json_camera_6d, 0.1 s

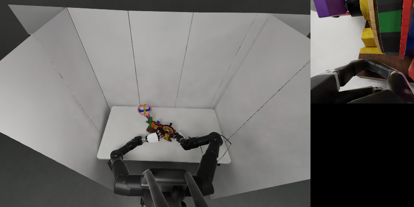R 144 339 1241, -79 42 45, 23 -48 85, 0, tips -3 146 169, -4 162 173, -9 119 109, -35 125 113, -59 129 105. L 63 306 1205, 66 -7 75, 74 -10 -66, 17, tips 7 130 179, 7 171 177, 12 121 112, 39 124 115, 64 129 106. Camera 1200, 1 -64 -77
{"right": {"position": [0.144, 0.339, 1.241], "rotation": [-0.566, -0.775, -0.281, 0.232, -0.476, 0.848], "gripper": 0.000, "thumb": [-0.003, 0.146, 0.169], "index": [-0.004, 0.162, 0.173], "middle": [-0.009, 0.119, 0.109], "ring": [-0.035, 0.125, 0.113], "little": [-0.059, 0.129, 0.105]}, "left": {"position": [0.063, 0.306, 1.205], "rotation": [-0.121, -0.993, 0.016, 0.740, -0.101, -0.665], "gripper": 0.017, "thumb": [0.007, 0.130, 0.179], "index": [0.007, 0.171, 0.177], "middle": [0.012, 0.121, 0.112], "ring": [0.039, 0.124, 0.115], "little": [0.064, 0.129, 0.106]}}

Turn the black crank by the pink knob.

{"right": {"position": [0.149, 0.350, 1.246], "rotation": [-0.581, -0.773, -0.255, 0.231, -0.457, 0.859], "gripper": 0.000, "thumb": [-0.003, 0.146, 0.169], "index": [-0.004, 0.162, 0.173], "middle": [-0.009, 0.119, 0.108], "ring": [-0.035, 0.125, 0.113], "little": [-0.059, 0.129, 0.105]}, "left": {"position": [0.058, 0.292, 1.197], "rotation": [-0.142, -0.990, 0.001, 0.728, -0.105, -0.678], "gripper": 0.000, "thumb": [0.007, 0.130, 0.179], "index": [0.007, 0.171, 0.177], "middle": [0.012, 0.121, 0.112], "ring": [0.039, 0.124, 0.115], "little": [0.064, 0.129, 0.106]}}
